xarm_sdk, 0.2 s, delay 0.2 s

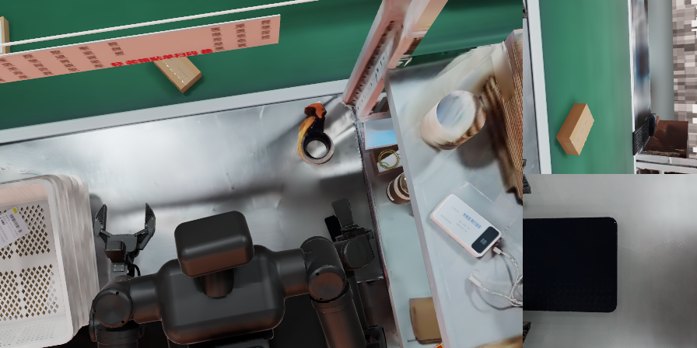R 84 -357 55, 12 2 -99, 18 -98 0, 101. L 268 234 263, 96 -11 -25, -12 -99 -1, 108. Camera -11 -88 1992, 17 -3 -99, -15 -99 0
right.set_servo_cartesian([83.6, -356.7, 54.8, 179.8, -7.0, 10.2])
right.set_gripper_position(796)
left.set_servo_cartesian([267.6, 234.4, 263.4, -178.4, -75.4, -8.4])
left.set_gripper_position(850)

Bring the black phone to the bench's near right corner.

right.set_servo_cartesian([78.7, -358.1, 99.4, 179.8, -12.6, 10.1])
right.set_gripper_position(785)
